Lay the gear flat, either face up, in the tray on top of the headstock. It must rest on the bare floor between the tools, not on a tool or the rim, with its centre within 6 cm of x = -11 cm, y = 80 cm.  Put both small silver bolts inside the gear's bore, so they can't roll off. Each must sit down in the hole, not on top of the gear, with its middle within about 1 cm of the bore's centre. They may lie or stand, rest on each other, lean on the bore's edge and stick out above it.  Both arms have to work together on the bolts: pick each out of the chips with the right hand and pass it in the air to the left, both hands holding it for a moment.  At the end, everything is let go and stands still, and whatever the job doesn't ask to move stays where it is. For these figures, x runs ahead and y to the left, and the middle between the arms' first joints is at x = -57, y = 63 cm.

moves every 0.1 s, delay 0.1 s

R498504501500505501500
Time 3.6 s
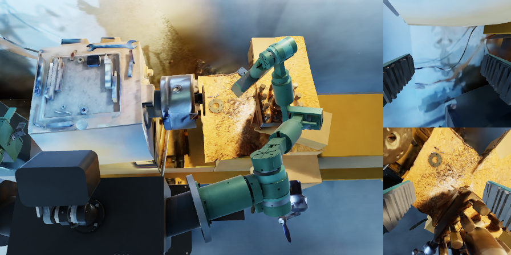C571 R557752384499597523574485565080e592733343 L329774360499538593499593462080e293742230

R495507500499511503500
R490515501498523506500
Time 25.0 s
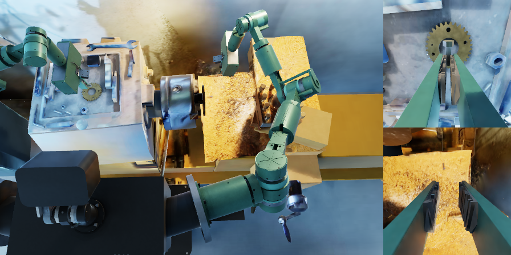C571 R538781414491600503494496600022e583717356 L404744379509600500503500400005e335691360

R498563499500491496500
R496563499500492497500
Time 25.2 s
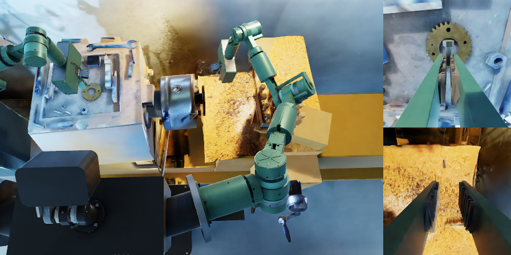C571 R538794414494600503486496599022e580722354 L404744379509600500503500400005e335691360

R494563499500493497500
R490558498500496498500
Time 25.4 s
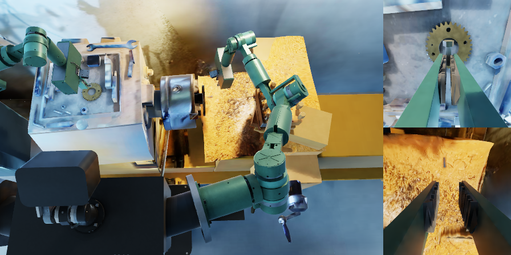C571 R537808414496600503481496598022e576726353 L404744379509600500503500400005e335691360

R487553497500498499500
R489538496
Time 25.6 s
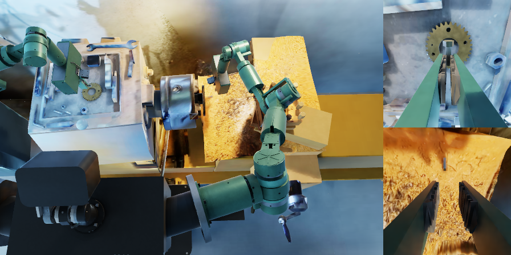C571 R534820414497600503479496598022e571730352 L404744379509600500503500400005e335691360

R492522497
R496509500
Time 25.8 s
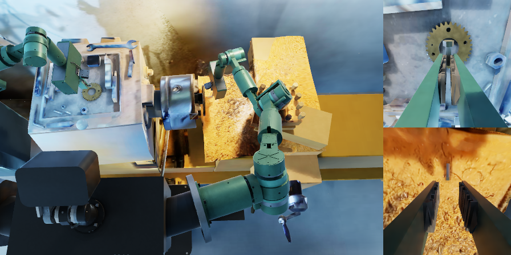C571 R532826412497600502478497598022e568732352 L404744379509600500503500400005e335691360

R499502500
hold
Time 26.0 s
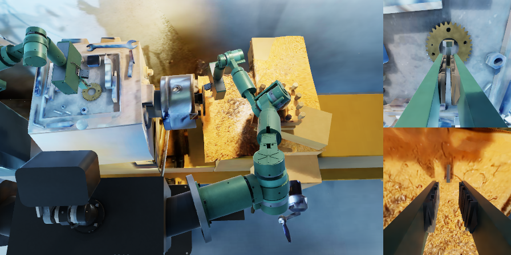C571 R533826412497600502479497598022e567732352 L404744379509600500503500400005e335691360

hold
R500504500 L500504500
R500508500500500501500 L500508500
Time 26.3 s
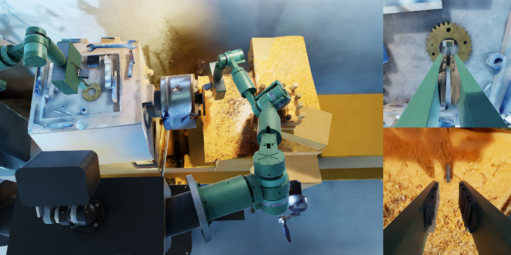C571 R533827412498600502479497598022e567732352 L404744379509600501503500400005e335692360

R499515500499500502500 L500514500
R499521500499501502500 L501519500
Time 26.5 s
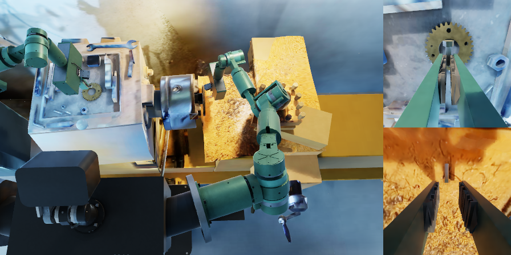C571 R533830413496600502478497598022e565732352 L405746379510600501503500400005e335694359

R498516500 L500516500
R499510500 L499511500
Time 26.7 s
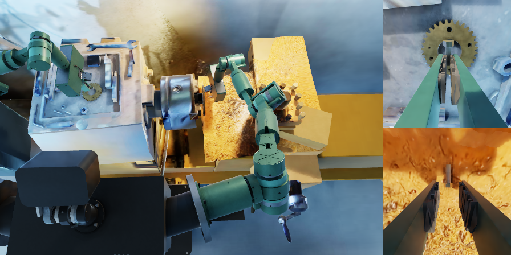C571 R533834412495600501479498598022e562733352 L405750379510600500503500400005e335696359

R500505500500500500484 L500505500500501500514
R500501500500500500484 L500501500500501500507
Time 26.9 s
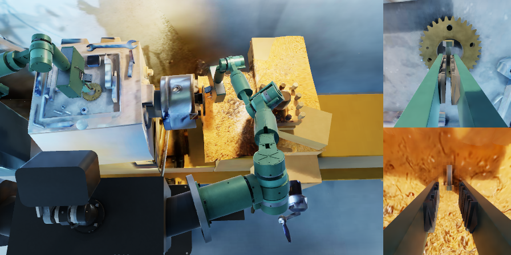C571 R532835413495600502479497598014e561733352 L405752379510600500503500400010e335697359

R500500500500500500492
hold
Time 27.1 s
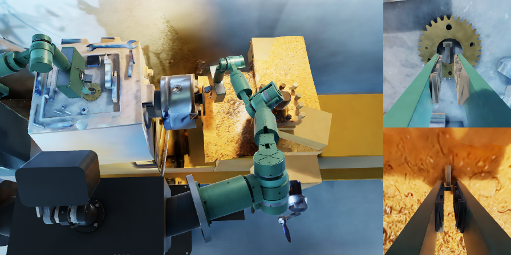C571 R532835412495600502479497598010e561733352 L405752379510600500502500400012e335697359

hold
hold
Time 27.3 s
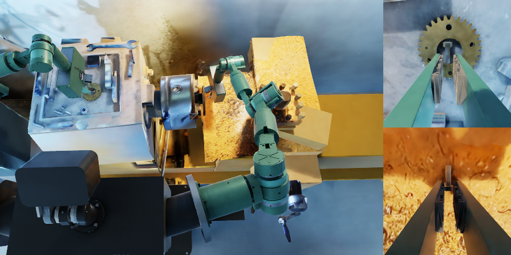C571 R532835412495600502479497598010e562733352 L405752379510600500502500400012e335697359

R500492500 L501491500500501499500
R500483500 L502481500500502498500
R503465501 L510463501503510495500
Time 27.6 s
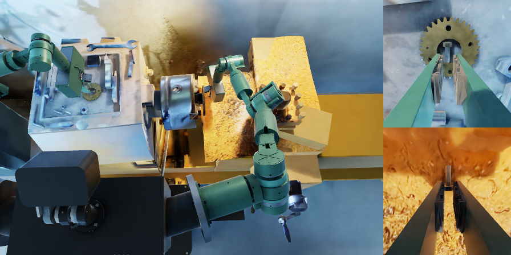C571 R531831413495600502479497598010e564732352 L405748379511599500501500400012e335695359

R507450501500501500490 L517448501505517491500
R511443501499506501490 L534454504510528484504
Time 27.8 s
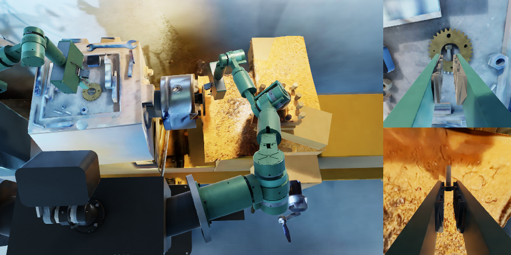C571 R532821413494600502480497598010e570730352 L408737380517598502488504401012e335692360

R513439500499510503490 L548466506514538479500
R510436500499513504490 L552473505515539478506
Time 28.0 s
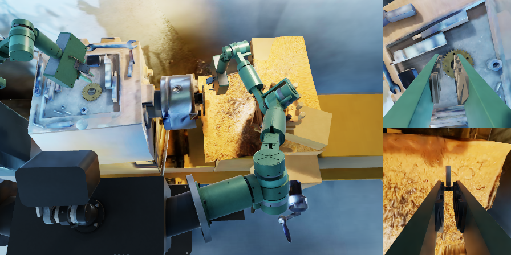C571 R535808413492600501488498599010e576727353 L419729381534594506461520410016e335691360

R505436498498515505490 L552477505515538478500
R502436497498515506490 L552478506521535479500
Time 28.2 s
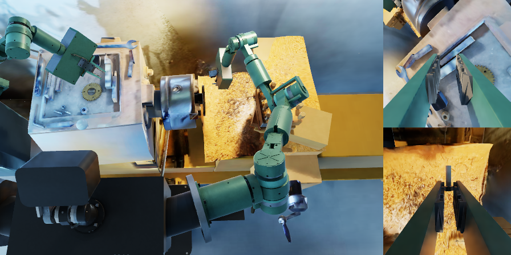C571 R536794412489599501500499600010e581723354 L430724383550586504441538429020e337695359

R501437497499516507490 L552478505526532478500
R500436497499516507490e510487503 L549480504527529479500
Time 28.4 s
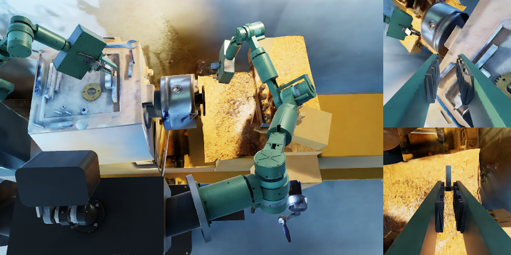C571 R535780412483599501512501599010e585719354 L442718384565576506434561457020e338699359

R500436497498516507490e505486505 L546481504526527480500
R495437495497517508490 L533486503518519486500
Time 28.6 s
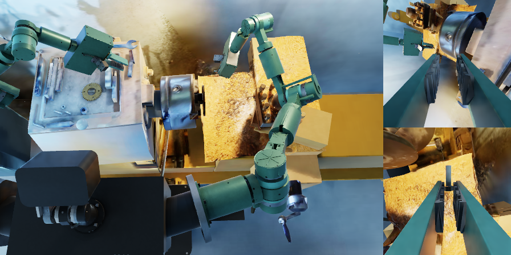C571 R535766411478598502525504597010e586716355 L452714386577564506437577486020e341704358

R492437494497518508490 L520492502510511492500
R484439491496520510490 L509496501504506496500
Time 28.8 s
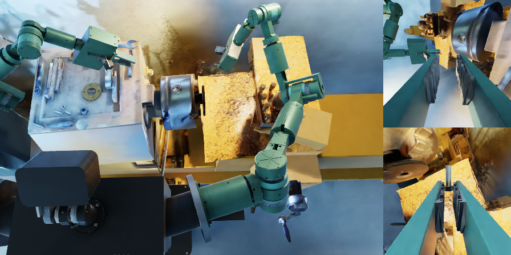C571 R533752409473596502538509592010e587712357 L456712387581558504442581498020e343706357

R476442488495522512490 L502500499
R464454483493523514490
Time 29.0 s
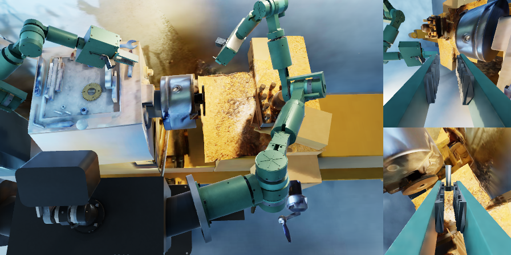C571 R529739407465594504554516583010e585710358 L457712387582558503442582499020e343706357

R453464480492524516490
R445475477491523516490
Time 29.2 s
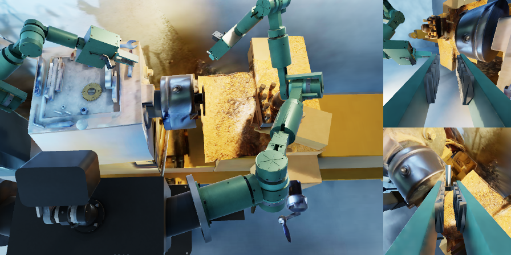C571 R519730403455589507566529570010e582712359 L457712387582558503442582499020e343706357

R442484476491521516490
R441487476489520517490e462531498
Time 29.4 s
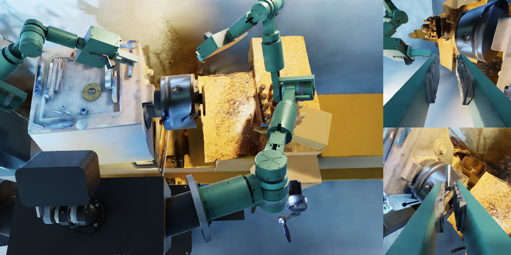C571 R506726397446584508573541555010e576717359 L457712387582558503442582499020e343706357

R441487476487519517490e456530496
R440486475485518518490
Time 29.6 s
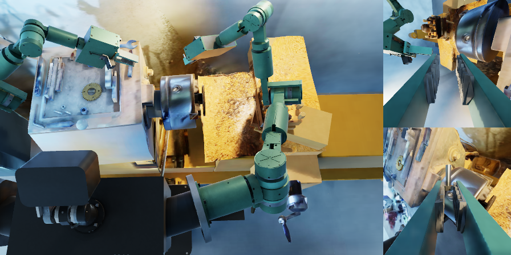C571 R494724391437577509574556538010e567723358 L457712387582558503442582499020e343706357

R440486475484518518490
R444487477485516517490
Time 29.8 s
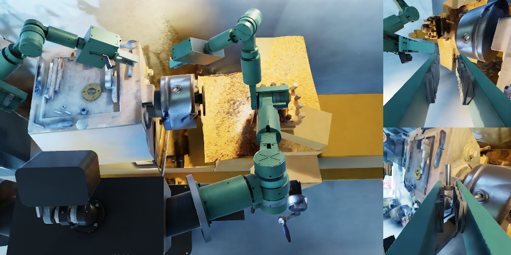C571 R481720386428569509569569519010e558729355 L457712387582558503442582499020e343706357

R448488479487515516490
R464492485491511511490
